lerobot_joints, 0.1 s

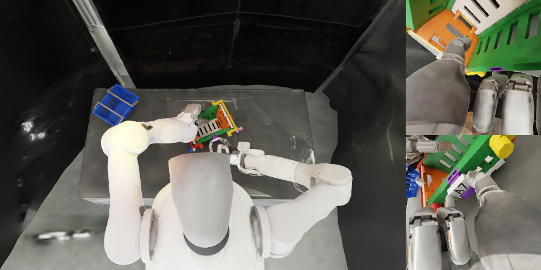R joints 71 -60 -23 108 128 -8 -19, 393 -73 93, 91 37 -19, 38 -93 -2, 36, tips -50 -71 199, -48 -119 200, -25 -77 96, -5 -80 91, 13 -87 82. L joints 104 -8 -52 81 -28 -33 -22, 526 -16 89, 9 -41 -91, 96 29 -4, 58, tips -52 63 198, -51 132 199, -25 77 98, -4 79 93, 14 85 83. Camera 47 2 1210, 32 -1 -95, -3 -100 0
{"right_j1.pos": 71.2, "right_j2.pos": -59.9, "right_j3.pos": -22.9, "right_j4.pos": 108.3, "right_j5.pos": 127.8, "right_j6.pos": -7.5, "right_j7.pos": -19.2, "right_grip.pos": 37, "right_thumb_x.pos": -50.3, "right_thumb_y.pos": -71.4, "right_thumb_z.pos": 199.2, "right_index_x.pos": -47.9, "right_index_y.pos": -118.5, "right_index_z.pos": 199.8, "right_middle_x.pos": -25.5, "right_middle_y.pos": -77.5, "right_middle_z.pos": 96.4, "right_ring_x.pos": -5.3, "right_ring_y.pos": -80.4, "right_ring_z.pos": 90.8, "right_little_x.pos": 12.9, "right_little_y.pos": -86.5, "right_little_z.pos": 81.5, "left_j1.pos": 104.3, "left_j2.pos": -8.2, "left_j3.pos": -51.9, "left_j4.pos": 80.9, "left_j5.pos": -27.9, "left_j6.pos": -33.0, "left_j7.pos": -22.2, "left_grip.pos": 62, "left_thumb_x.pos": -51.7, "left_thumb_y.pos": 62.9, "left_thumb_z.pos": 198.4, "left_index_x.pos": -51.3, "left_index_y.pos": 132.2, "left_index_z.pos": 198.8, "left_middle_x.pos": -25.3, "left_middle_y.pos": 77.1, "left_middle_z.pos": 98.0, "left_ring_x.pos": -4.1, "left_ring_y.pos": 79.2, "left_ring_z.pos": 93.2, "left_little_x.pos": 14.4, "left_little_y.pos": 84.7, "left_little_z.pos": 82.5}

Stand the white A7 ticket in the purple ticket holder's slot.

{"right_j1.pos": 71.2, "right_j2.pos": -59.8, "right_j3.pos": -22.9, "right_j4.pos": 108.2, "right_j5.pos": 127.8, "right_j6.pos": -7.5, "right_j7.pos": -19.3, "right_grip.pos": 39, "right_thumb_x.pos": -50.4, "right_thumb_y.pos": -71.2, "right_thumb_z.pos": 199.2, "right_index_x.pos": -47.9, "right_index_y.pos": -118.6, "right_index_z.pos": 199.9, "right_middle_x.pos": -25.5, "right_middle_y.pos": -77.5, "right_middle_z.pos": 96.4, "right_ring_x.pos": -5.3, "right_ring_y.pos": -80.4, "right_ring_z.pos": 90.8, "right_little_x.pos": 12.9, "right_little_y.pos": -86.6, "right_little_z.pos": 81.5, "left_j1.pos": 104.3, "left_j2.pos": -8.2, "left_j3.pos": -51.9, "left_j4.pos": 80.9, "left_j5.pos": -27.9, "left_j6.pos": -33.0, "left_j7.pos": -22.2, "left_grip.pos": 64, "left_thumb_x.pos": -51.4, "left_thumb_y.pos": 63.7, "left_thumb_z.pos": 198.3, "left_index_x.pos": -51.3, "left_index_y.pos": 132.1, "left_index_z.pos": 198.8, "left_middle_x.pos": -25.3, "left_middle_y.pos": 77.1, "left_middle_z.pos": 98.0, "left_ring_x.pos": -4.1, "left_ring_y.pos": 79.2, "left_ring_z.pos": 93.2, "left_little_x.pos": 14.4, "left_little_y.pos": 84.7, "left_little_z.pos": 82.5}
